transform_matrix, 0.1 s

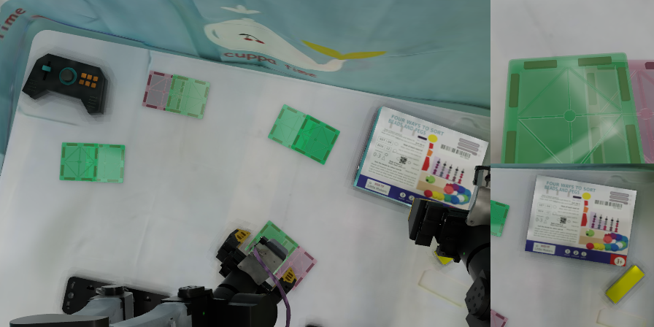R 279 -271 303, 47 0 -89, 3 -100 2, 93. L 148 -30 17, 59 -40 -70, -48 -87 9, 93. Camera 220 32 1087, 9 1 -100, 20 -98 1
right matrix: 0.885 0.029 0.466 0.279 0.034 -0.999 -0.001 -0.271 0.465 0.017 -0.885 0.303; gripper: 0.093
left matrix: 0.647 -0.482 0.591 0.148 -0.284 -0.871 -0.401 -0.030 0.708 0.092 -0.700 0.017; gripper: 0.093

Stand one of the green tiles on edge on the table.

left matrix: 0.649 -0.482 0.589 0.148 -0.285 -0.872 -0.399 -0.030 0.706 0.091 -0.703 0.017
